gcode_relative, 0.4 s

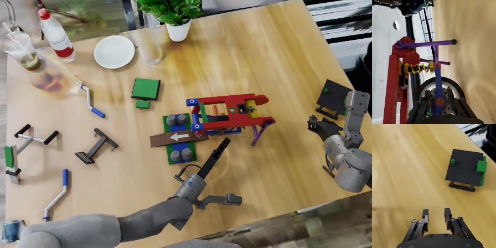R 531 -325 120, 78 -3 -62, -10 -99 -8, 27. L 455 -63 55, 86 -51 -6, -1 10 -99, 29. Camera 123 25 878, 43 4 -90, 10 -100 0

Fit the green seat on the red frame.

T1 G91 G1 X75.2 Y-32.6 Z-21.0 A-4.9 B-6.2 C-15.0 S28.1
T2 G91 G1 X0.0 Y0.0 Z0.0 A0.0 B0.0 C0.0 S29.5
